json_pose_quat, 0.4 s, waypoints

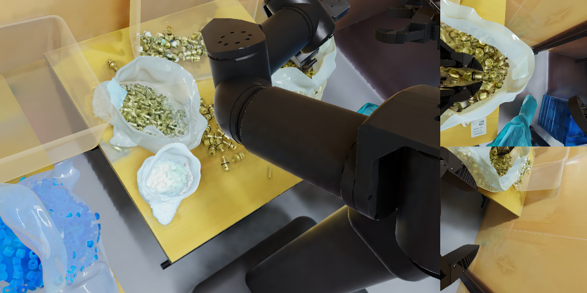R 376 -450 192, 77 29 -56, 36 -93 1, 94. L 383 -205 131, 3 -54 -84, -100 -4 -1, 18. Camera 51 522 884, 26 -46 -85, -56 -79 25
{"right": {"position": [0.376, -0.450, 0.192], "rotation": [0.081, -0.869, -0.163, -0.461], "gripper": 0.094}, "left": {"position": [0.383, -0.205, 0.131], "rotation": [0.193, 0.693, -0.664, 0.206], "gripper": 0.018}}

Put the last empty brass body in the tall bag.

{"left": {"position": [0.382, -0.207, 0.128], "rotation": [0.197, 0.690, -0.666, 0.204], "gripper": 0.005}}
